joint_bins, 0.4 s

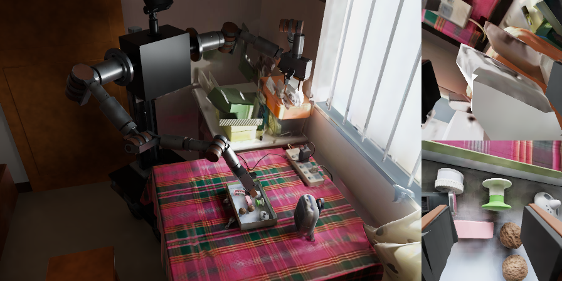R joints -36 90 73 -45 25 70 -45, 668 -54 78, 34 34 -88, 90 -39 19, 45. L joints -153 -54 124 -105 -75 131 24, 478 427 344, 0 2 -100, -100 -3 0, 72. Camera 1400 -949 1117, -61 55 -56, 67 74 0

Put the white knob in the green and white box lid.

155 131 121 162 112 197 143 154 128 128 128 128 128 128 128 254
